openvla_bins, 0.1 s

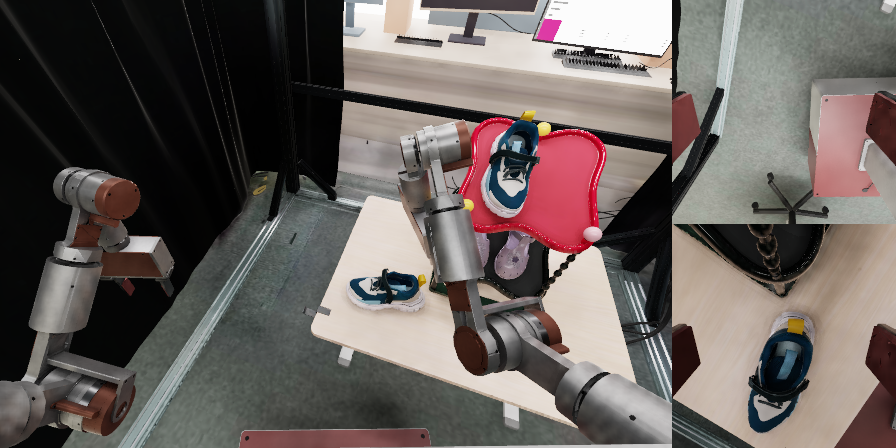R 219 50 770, 32 57 76, 20 74 -64, 84. L -428 150 734, -1 71 70, 100 2 0, 84. Base. Camera 830, 0 -69 -72

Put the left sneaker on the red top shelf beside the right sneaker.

116 144 140 126 134 142 255 128 128 128 128 128 128 255 128 128 128
